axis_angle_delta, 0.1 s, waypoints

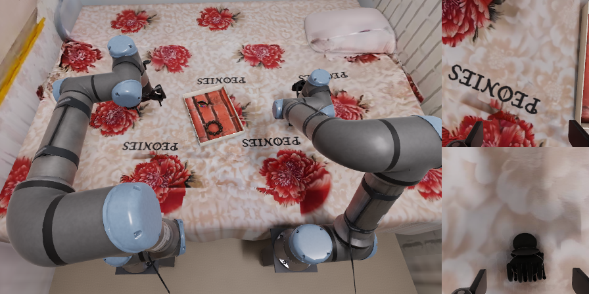R 599 -396 63, 13 1 -99, 5 -100 0, 88. L 504 261 268, 9 3 -100, 37 -93 0, 87. Camera -85 -23 999, 49 0 -87, -1 -100 -1

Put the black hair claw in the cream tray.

right position: 0.4 0.2 -3.0; rotation: -0.14 0.02 -0.99 0.5
left position: 0.1 0.0 -0.1; rotation: -0.14 0.97 0.18 0.5; gripper: 8.8
